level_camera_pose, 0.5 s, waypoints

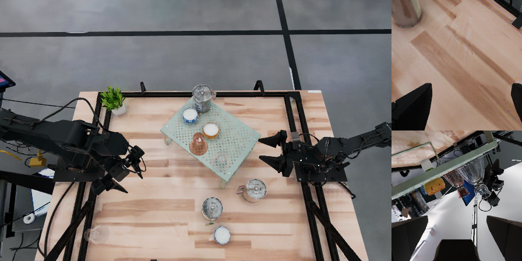R 224 718 263, -98 5 18, -18 -44 -88, 80. L -209 726 150, 46 77 -44, -70 1 -72, 58. Camera 934, 0 91 42, 100 0 0
R556679316402505518482456412080 L448681287546577456430501428058

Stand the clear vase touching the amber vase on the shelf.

R556679316402505518481456412080 L435689275513577438402500479058
